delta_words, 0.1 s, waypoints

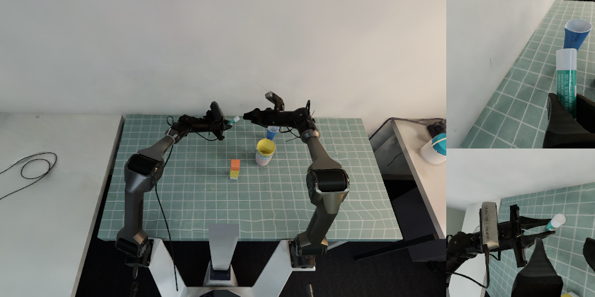R 110 794 606, -73 54 41, 65 73 19, 46. L 22 877 632, 76 53 37, 39 8 -92, 18. Camera 1022, 0 86 51, 100 0 0

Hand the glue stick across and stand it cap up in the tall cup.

R left 1 down 2 away 6 tipaway 0 close 1 L right 7 up 15 near 7 tipaway 1 cw 2 tipright 2 close 14
